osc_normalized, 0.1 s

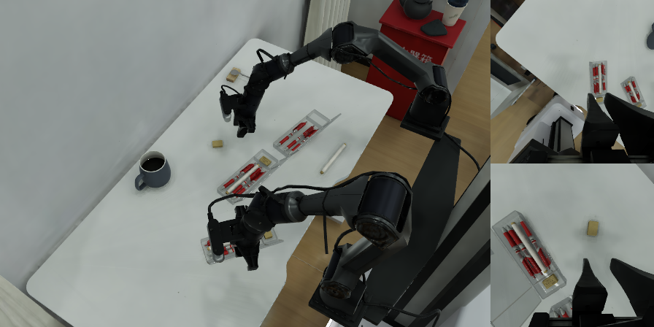R 481 -74 69, 20 21 -96, 71 -70 0, 42. L 233 338 217, 25 3 -97, 67 -72 15, 24. Camera -26 742 1232, 30 -50 -82, -86 -51 0

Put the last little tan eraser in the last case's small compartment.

[0.027, 0.021, -0.011, 0.010, -0.017, -0.020, 0.15, 0.000, 0.000, 0.000, 0.000, 0.000, 0.000, 0.51]
